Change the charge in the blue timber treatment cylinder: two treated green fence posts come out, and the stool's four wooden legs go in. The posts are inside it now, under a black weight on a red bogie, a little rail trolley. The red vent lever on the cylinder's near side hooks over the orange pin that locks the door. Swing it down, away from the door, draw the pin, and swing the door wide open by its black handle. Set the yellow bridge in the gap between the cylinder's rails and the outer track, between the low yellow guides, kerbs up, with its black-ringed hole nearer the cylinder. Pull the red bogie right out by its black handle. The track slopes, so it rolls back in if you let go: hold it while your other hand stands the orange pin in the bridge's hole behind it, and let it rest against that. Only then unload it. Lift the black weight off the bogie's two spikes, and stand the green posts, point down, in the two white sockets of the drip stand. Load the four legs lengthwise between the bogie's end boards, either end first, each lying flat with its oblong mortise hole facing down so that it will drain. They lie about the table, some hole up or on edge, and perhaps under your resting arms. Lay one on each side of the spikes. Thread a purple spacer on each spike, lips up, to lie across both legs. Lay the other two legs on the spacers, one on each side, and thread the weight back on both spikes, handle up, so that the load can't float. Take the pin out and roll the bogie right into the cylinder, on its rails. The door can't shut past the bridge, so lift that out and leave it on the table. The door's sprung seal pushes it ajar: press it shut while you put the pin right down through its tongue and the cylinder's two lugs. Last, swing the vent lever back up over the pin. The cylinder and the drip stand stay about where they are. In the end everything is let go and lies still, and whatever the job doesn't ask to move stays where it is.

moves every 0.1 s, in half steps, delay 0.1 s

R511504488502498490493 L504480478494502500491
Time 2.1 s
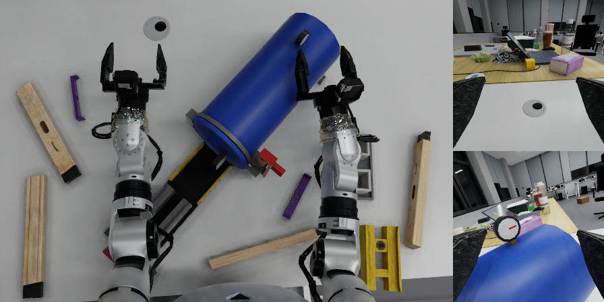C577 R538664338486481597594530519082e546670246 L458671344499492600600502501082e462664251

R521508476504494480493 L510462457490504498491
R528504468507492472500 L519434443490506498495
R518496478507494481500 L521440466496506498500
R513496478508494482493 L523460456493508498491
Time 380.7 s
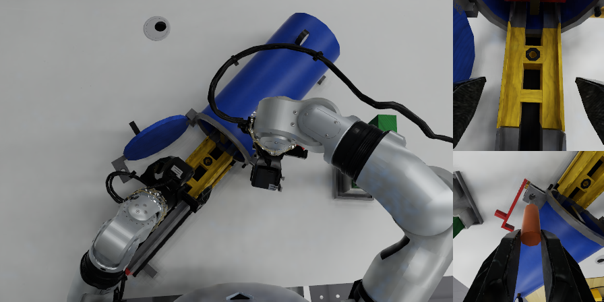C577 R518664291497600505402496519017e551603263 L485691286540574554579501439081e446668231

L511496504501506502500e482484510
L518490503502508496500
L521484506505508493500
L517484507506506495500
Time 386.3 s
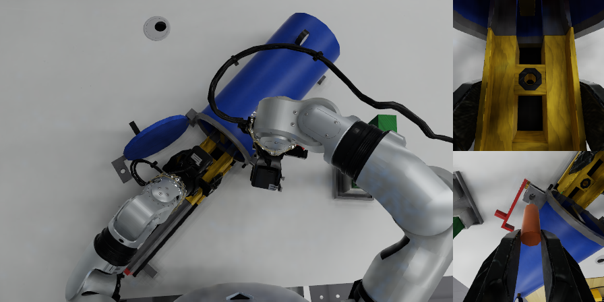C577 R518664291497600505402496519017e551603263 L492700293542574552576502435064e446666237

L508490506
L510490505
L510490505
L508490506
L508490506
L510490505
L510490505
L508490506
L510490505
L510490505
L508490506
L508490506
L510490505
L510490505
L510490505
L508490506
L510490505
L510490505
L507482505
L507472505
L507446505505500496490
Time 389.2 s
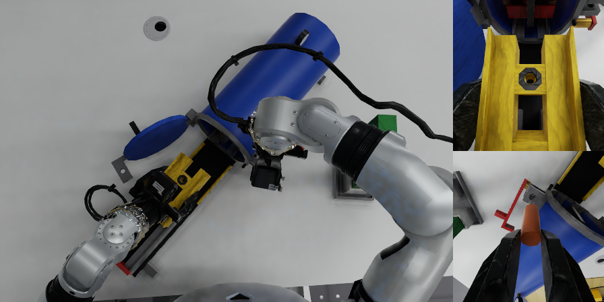C577 R518664291497600505402496519017e551603263 L481682280551560561576501436064e434660217

L458482462506500498490
L441490448
L456484472505498503490
L453482477507498505490e494448444
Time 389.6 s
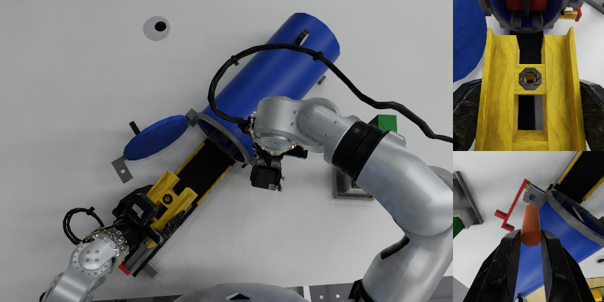C577 R518664291497600505402496519017e551603263 L474680272552559561577499436064e432652203

L446490465502500506490e500442436
L434496452500498506490
L450490477505498506490
L444494488504500507490
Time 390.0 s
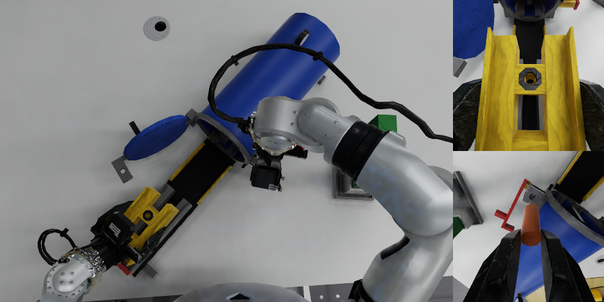C577 R518664291497600505402496519017e551603263 L466679265551560562577500436064e433645193

L430502484499500508490
L414510478495496510490
L410512489494496511490
L408516498492498509490
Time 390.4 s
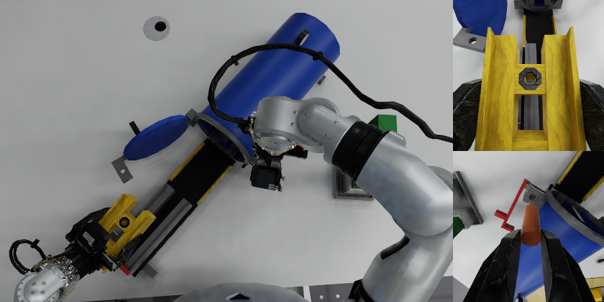C577 R518664291497600505402496519017e551603263 L455679263550561561576502435064e434642191

L406520503489496509490
L411528514491496511490
L418536525491496511490
L425544526489496509490
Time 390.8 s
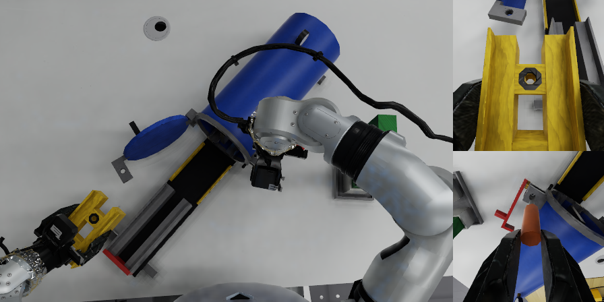C577 R518664291497600505402496519017e551603263 L441683267548565559576503435064e431643196

L432552523487494506490
L441554520488494505490
L449550518490496506490
L457544511490496506490
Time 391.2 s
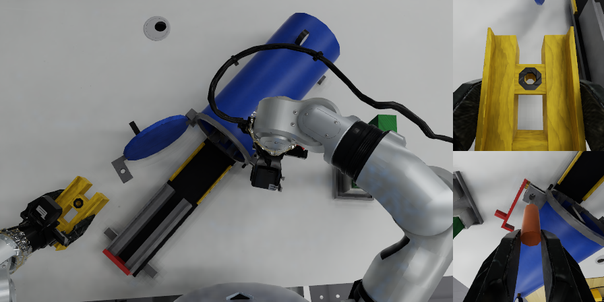C577 R518664291497600505402496519017e551603263 L433690273546568557577502436064e428646204

L469528501491496505490
L476526494494496505490
L483526493495498504490
L485524498
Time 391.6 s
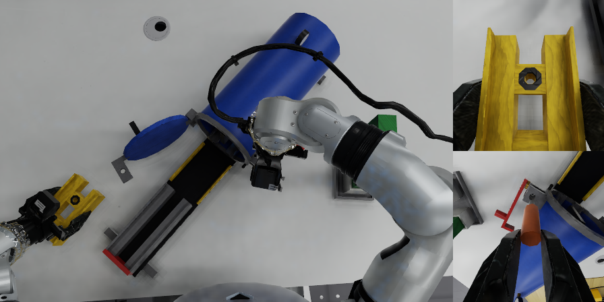C577 R518664291497600505402496519017e551603263 L431696274545570556577501436064e428648208

L485522495
L485520495
L486518496
L486516496
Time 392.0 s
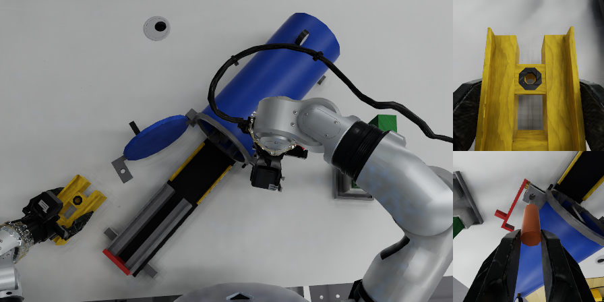C577 R518664291497600505402496519017e551603263 L430699274545570555576501436064e429651210

L486516496
L486510496
L485504495
L486500493
